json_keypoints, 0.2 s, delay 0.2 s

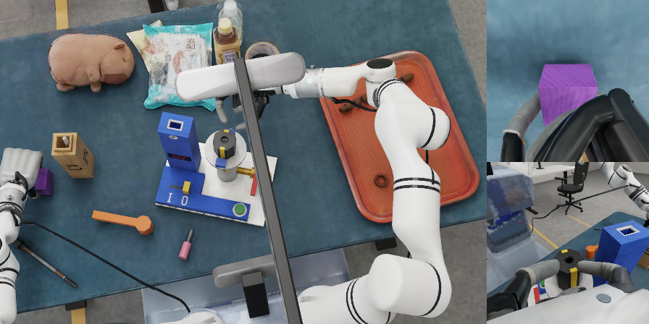R 413 -35 259, -67 65 -36, 70 71 -2, 20, tips 3 98 120, -13 117 149, -14 79 83, -30 81 74, -49 81 77. L 459 430 51, -3 -18 -98, 98 -19 0, 51, tips 7 85 131, 26 130 147, 27 71 84, 38 79 72, 51 86 60. Camera -53 46 1417, 31 -7 -95, -22 -98 0
{"right": {"points": [492.8, -112.9, 302.3, 398.7, -49.0, 259.1, 427.2, -20.2, 258.5], "thumb": [2.5, 97.6, 120.4], "index": [-12.5, 117.3, 149.5], "middle": [-14.4, 78.7, 82.8], "ring": [-30.3, 81.0, 74.0], "little": [-49.2, 80.7, 76.8]}, "left": {"points": [462.3, 451.0, 169.0, 493.4, 423.1, 51.1, 423.9, 436.6, 50.8], "thumb": [7.1, 85.0, 131.1], "index": [26.3, 129.5, 147.2], "middle": [27.3, 71.1, 84.1], "ring": [37.9, 79.3, 71.8], "little": [51.1, 85.8, 59.5]}}

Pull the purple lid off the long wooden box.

{"right": {"points": [492.9, -112.7, 302.5, 396.9, -50.7, 259.3, 429.1, -18.2, 258.6], "thumb": [2.6, 97.8, 119.9], "index": [-12.5, 116.6, 149.3], "middle": [-14.4, 78.6, 82.9]}, "left": {"points": [462.7, 450.2, 157.6, 469.4, 427.0, 39.6, 448.7, 431.0, 39.5], "thumb": [7.3, 84.2, 131.9]}}
